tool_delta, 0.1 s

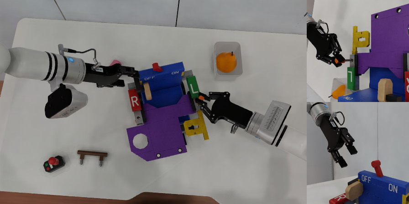R 128 745 240, -82 24 51, 53 0 85, 13. L -69 683 274, 69 71 16, -69 71 -14, 53. Camera 920, 0 95 30, 100 0 0

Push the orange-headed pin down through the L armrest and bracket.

R498499501500501501487 L500500500500500500501
